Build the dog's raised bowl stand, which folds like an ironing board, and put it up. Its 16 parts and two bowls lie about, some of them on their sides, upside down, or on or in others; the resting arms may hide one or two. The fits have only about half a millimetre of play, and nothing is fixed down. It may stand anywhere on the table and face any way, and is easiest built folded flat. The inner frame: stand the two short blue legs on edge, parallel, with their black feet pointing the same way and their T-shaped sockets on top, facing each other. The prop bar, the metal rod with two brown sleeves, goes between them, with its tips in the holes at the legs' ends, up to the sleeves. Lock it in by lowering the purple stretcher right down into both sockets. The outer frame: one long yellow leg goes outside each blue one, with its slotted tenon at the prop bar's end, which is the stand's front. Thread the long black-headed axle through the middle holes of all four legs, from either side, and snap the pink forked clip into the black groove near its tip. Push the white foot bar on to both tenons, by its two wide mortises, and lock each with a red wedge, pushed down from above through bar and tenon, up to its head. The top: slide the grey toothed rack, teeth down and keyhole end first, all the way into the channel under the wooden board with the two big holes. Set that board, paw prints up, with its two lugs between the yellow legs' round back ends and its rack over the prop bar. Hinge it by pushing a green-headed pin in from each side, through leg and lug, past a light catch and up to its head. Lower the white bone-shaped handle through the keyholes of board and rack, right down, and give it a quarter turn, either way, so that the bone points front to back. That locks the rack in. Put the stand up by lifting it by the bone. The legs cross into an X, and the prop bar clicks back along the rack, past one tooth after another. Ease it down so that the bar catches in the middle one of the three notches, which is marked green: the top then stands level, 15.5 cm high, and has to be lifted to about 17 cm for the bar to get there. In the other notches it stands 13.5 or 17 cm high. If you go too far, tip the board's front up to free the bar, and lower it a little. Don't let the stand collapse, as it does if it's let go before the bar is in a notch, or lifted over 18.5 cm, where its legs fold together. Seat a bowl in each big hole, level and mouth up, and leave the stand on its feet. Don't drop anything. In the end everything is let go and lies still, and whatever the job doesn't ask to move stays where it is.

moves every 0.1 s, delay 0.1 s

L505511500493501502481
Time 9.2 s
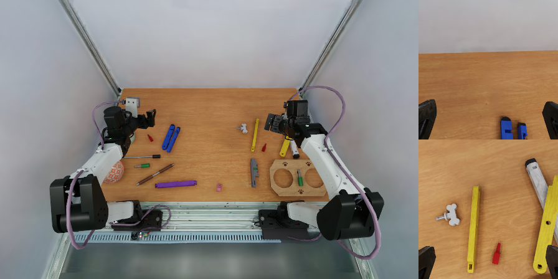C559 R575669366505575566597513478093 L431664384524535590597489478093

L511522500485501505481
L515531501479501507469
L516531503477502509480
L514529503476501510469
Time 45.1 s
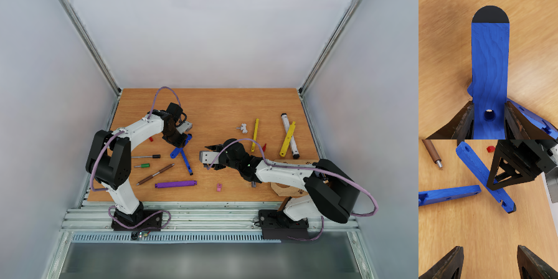C559 R496687341429549551506433574046 L469702357522597507582485445025

R496494491522472504500 L530471464494525485490
R496497490520474503500 L527473467495523486490
R496503488516477502500 L524475473496519487490
R496505486513480501500 L521476477497516488490
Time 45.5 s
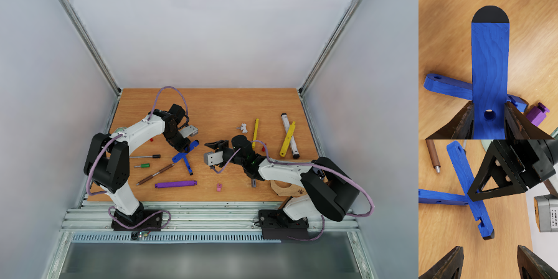C559 R496684342417537542493419558046 L476697346532594492565472430025

R497504486511483501500 L518477481498514489490
R499505487509485501500 L516478484498512490490
R500507488507487501500 L515479486499510491490
R500509489506489500500 L514480488499509491490
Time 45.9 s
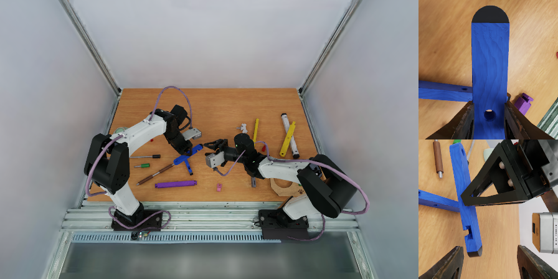C559 R495682342412532535488414549046 L479695342536592486557467425025

R500510488505490500500 L513481488499508492490
R500509488505490500500 L513481489499508492490
R501509489503492500500 L511482491500506492490
R503510490507487500500 L510484494500505493490
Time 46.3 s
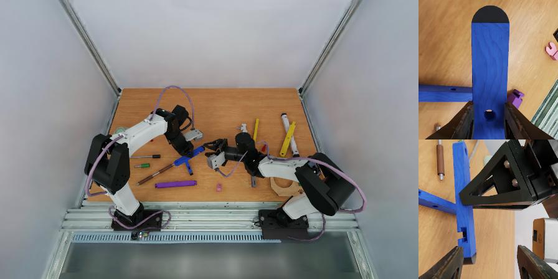C559 R495682341410530532486412545046 L481693340537591483552464423025

R503511490511483500500 L508486495501503493490
R503511490510484500500 L508486496501503494490
R500508489507487500500 L508486497501503494490
R497502488504490501500 L507487497501503494490
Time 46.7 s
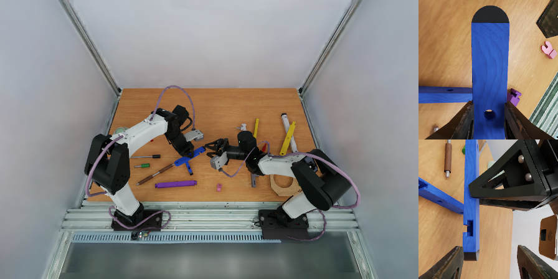C559 R497684342408530526481409537046 L481693339538591482551463422025

R497501489503493501500 L506488498501502495490
R498502492502495501500 L505490499501501496490
R498502493501496501500 L503494499
R499503494500496501500 L502499500
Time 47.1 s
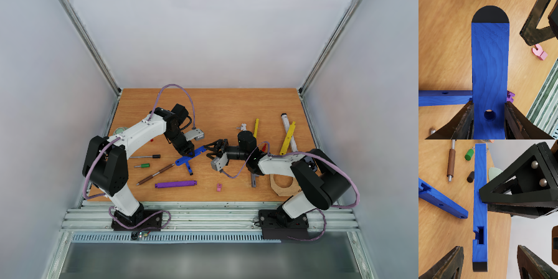C559 R496684340407528522480408533046 L483689339542589482547462421025

R500504495
R500504496 L499502500
R501504498 L499502500
R501503498 L499502501
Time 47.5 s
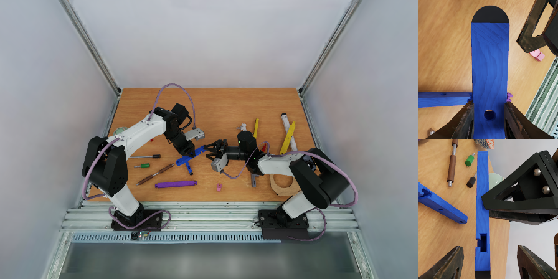C559 R495684339406527520480408532046 L483689339543589482547461421025

R502504499 L499502500
R502504499 L499502500
R501503499 L499502500
L499502501
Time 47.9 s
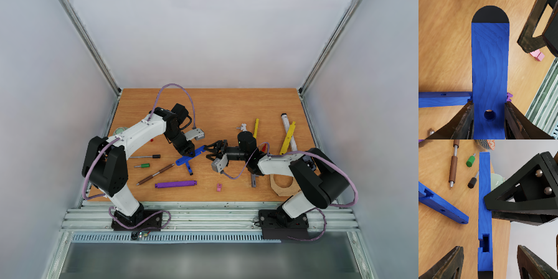C559 R496685339406527519480408533046 L483689339543589482547461421025

L499502500
L499502501
L499502500
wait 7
R491503502
R483506503501500499500
R480506504
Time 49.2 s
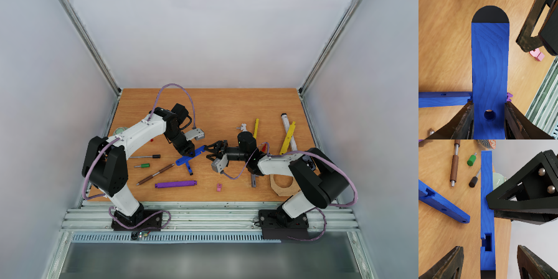C559 R495687339406529520479408534046 L483689339543589482547461421025

R477500505
R477490509504500503500
R478486511504500504500
R482486511504501504500 L502500498
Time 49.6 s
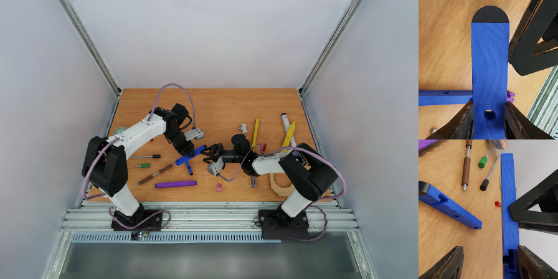C559 R491691338407532517476409535046 L482690339541590483548463420025

R483487511503502503500 L503500497
R484487511503502503500 L505499496498501498490
R482488512503502503500 L505499496498501497490
R481489512502502503500 L506498496498501497490
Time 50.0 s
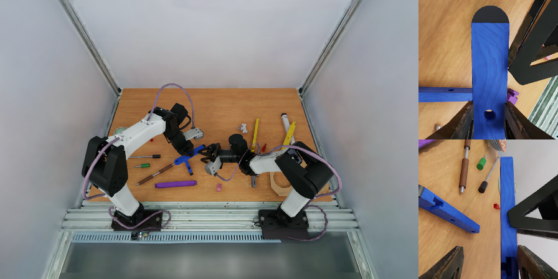C559 R488692339407531518476409533046 L482689339541589483548463421025

R483489509502501503500 L502500498
R487488506502501503500 L498502501
R489486505502501504500 L497502502
R490486505502500504500 L496503502
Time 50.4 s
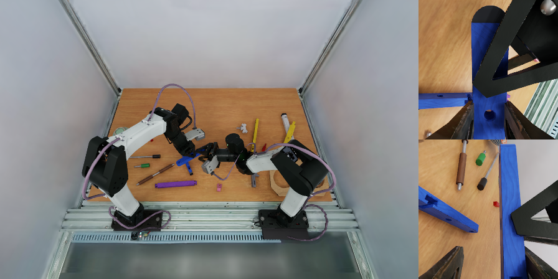C559 R486692340407532519476409534046 L484689338543588481546460421025

R491486504501500504500 L496503502
R491487504501500503500 L496503502
R491486504501500503500 L497502502
R492488503501500503500 L497502501
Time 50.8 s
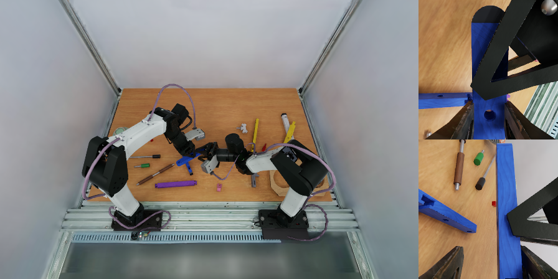C559 R485691341407530520477408533046 L484689338543588481546460421025

R495492502 L498502501
R499497501 L498502501
hold
hold
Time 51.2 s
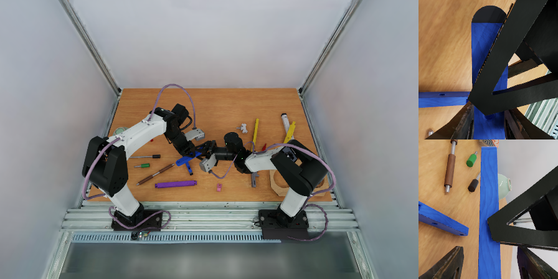C559 R484689341406529520479408533046 L483689338542589482547461421025

hold
hold
R500499501501500500460
R500499500501500500460
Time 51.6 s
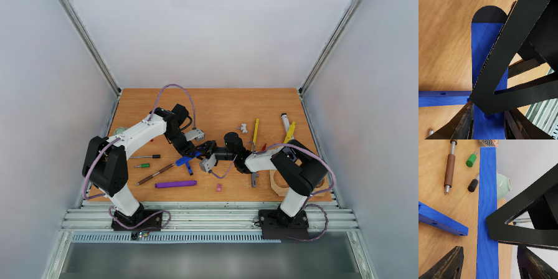C559 R484689341406529520479408533031 L483689338542589482547461421025

R500499500501500500470
R500497501501499501487
R500498501501500501487
R500498500501499501487
R500498500
R500498500
R500498500
R499498500
R499498500
R499498499
R499498499
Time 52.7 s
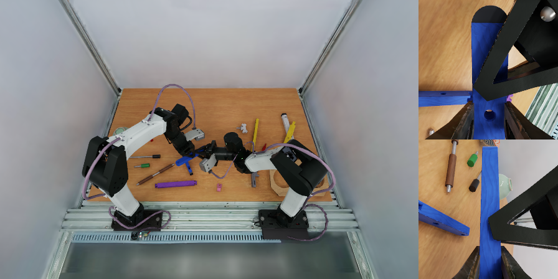C559 R484690341407529520478408533014 L483689338542589482547462421025

R499498499
R499498499
R499498499
R499498499
R499498499
R500498500
R500498499
R499498499
R499498499
R499498500
R500498500
R500498500
R499498499
R499498500
R499498500
hold
R500498500
hold
L500500501500501500531
R499498500 L500500501500501500531
L500500501500501500529
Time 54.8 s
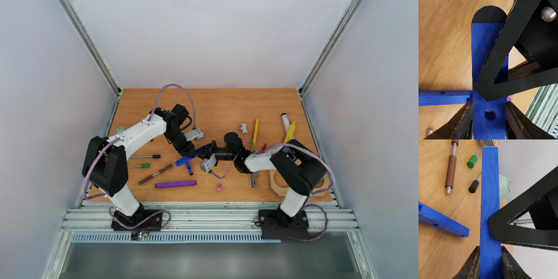C559 R483687340405526517480407531014 L483690338542589481547461421054

R503507501499503497490
R506513501497504495490 L501497501
R506514501497504495490 L501497501
R506514501497504495490 L501497501
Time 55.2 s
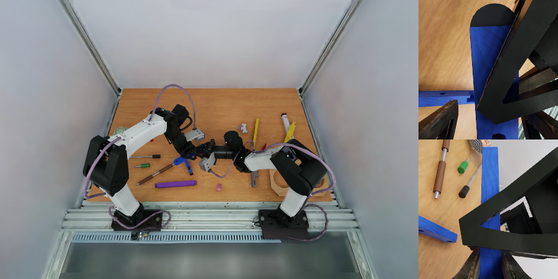C559 R482686341405524517481406529014 L483690338541589481547461421055

R505513500497503496490 L496488504
R505511499497503496490 L490478506
R505509498498502497490 L486469508
R503506498 L483463509
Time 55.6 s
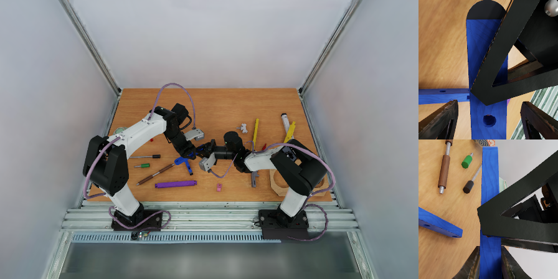C559 R483688341406528520479407532014 L482688339541589480546461420055

L473470501503499499500
R500497500 L463478493504499499500
R499496499 L469486490503499499500
R509496500499502502490 L467495484507499497492
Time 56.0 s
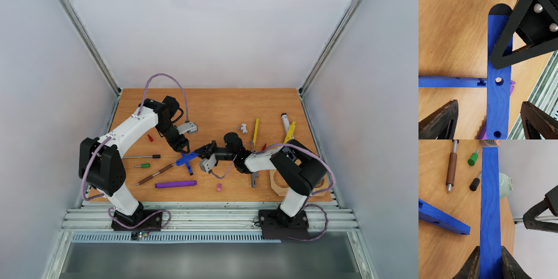C559 R484690341407530520478408533014 L473681341543589484549463421055

R520495501497504502490 L468505482510500496492
R528495502495507502490 L463514479513499495495
R523493505496506503490 L472507491513499495500
R526493504494507503490 L476507496516499494500
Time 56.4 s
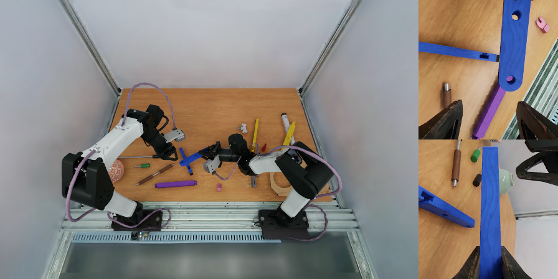C559 R491689341408530525480409535014 L461685333544589489550465421048

R531497502491508503490 L476509497517500494500
R540498501489510503490 L469517490517499494500
R531497501490508503490 L475510494515500495500
R530497499490507503490 L477509496517501494500
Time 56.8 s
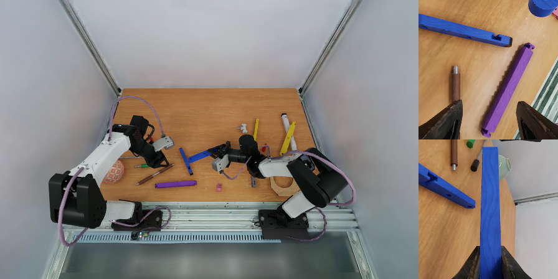C559 R502688342410530533485410541014 L452690329548588500552472419048

R532500498488507503490 L476511496517501494500
R541504497486509503490 L469517489517500494500
R532503497488507503490 L477511491515501495500
R530503496488506503490 L478510492516503495500
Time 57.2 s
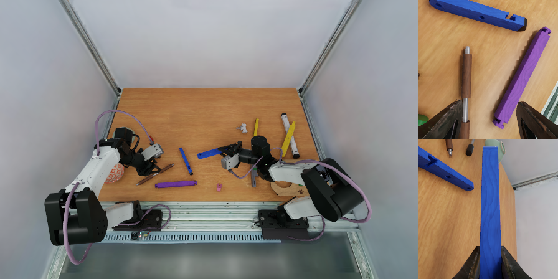C559 R512686343413530540491412547014 L444694326551585511553478418048

R531504495486506503490 L477512492517503495500
R540505496485508503490 L470517487517502494500
R531505495487506503490 L478513489515503495500
R530506493486505503490 L479512489516505496500
